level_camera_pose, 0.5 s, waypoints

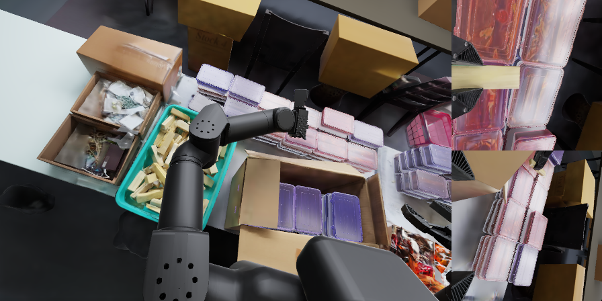R 722 555 68, -6 60 80, 100 -1 9, 108. L 432 738 402, 42 83 37, 91 -36 -21, 32. Camera 916, 15 93 34, 99 -16 0
R681639267494560580600499509108 L608684350542583537591464479032

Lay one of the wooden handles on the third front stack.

L616684347542584535591462483000
